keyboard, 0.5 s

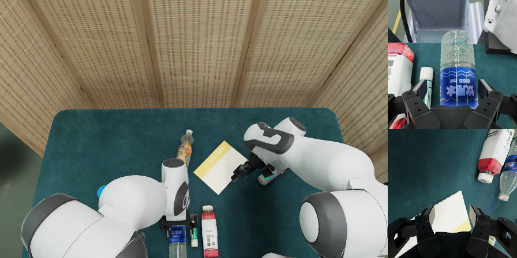R 176 1058 332, -48 83 -27, -74 -55 -38, 54. L -61 1094 120, 3 83 -56, -100 1 -4, 77. Camera 1158, -1 89 46, 100 1 0

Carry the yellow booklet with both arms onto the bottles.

R> f31 L> d18 r21 w42 i3 q14 j8 x1
